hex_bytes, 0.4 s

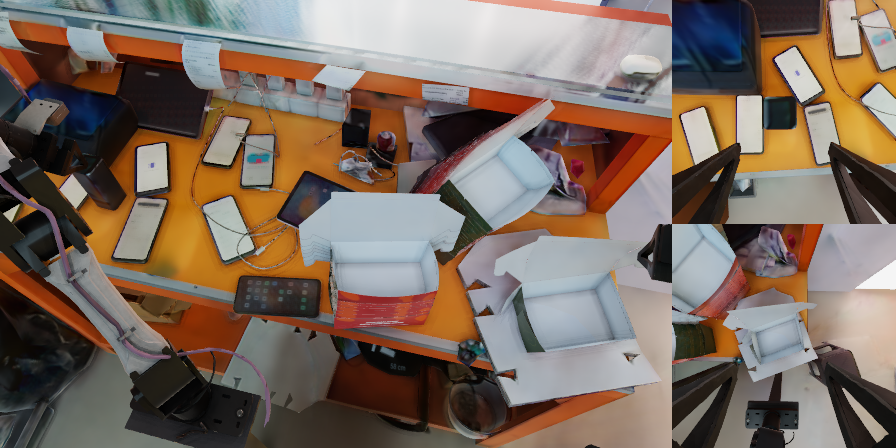R 457 494 270, 9 88 47, 98 1 -21, 90. L -539 621 573, 13 88 45, 96 1 -29, 90. Camera 812, 0 83 56, 100 0 0

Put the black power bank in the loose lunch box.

8008008008008008000007CE6F08C38018137FA000
